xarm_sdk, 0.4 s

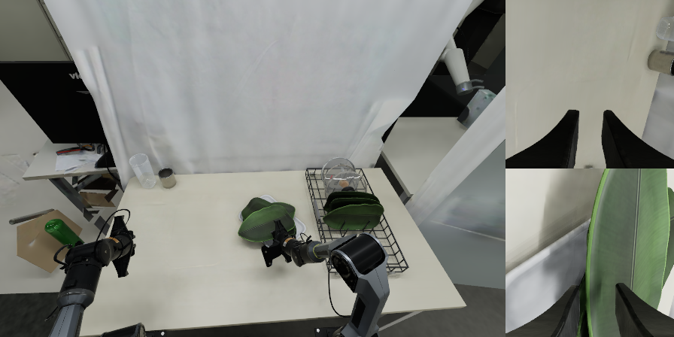R 351 -127 62, 64 27 -71, 66 28 70, 28. L 243 346 237, 57 11 -81, 80 14 58, 19. Camera -98 -7 913, 70 -3 -72, -2 -100 3
right.set_servo_cartesian([350.7, -127.5, 61.8, 135.6, 0.0, 113.1])
right.set_gripper_position(242)
left.set_servo_cartesian([242.7, 345.7, 237.2, 144.6, -0.4, 100.4])
left.set_gripper_position(160)

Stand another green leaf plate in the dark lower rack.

right.set_servo_cartesian([362.4, -122.4, 58.5, 136.1, 0.0, 113.1])
right.set_gripper_position(237)
left.set_gripper_position(161)
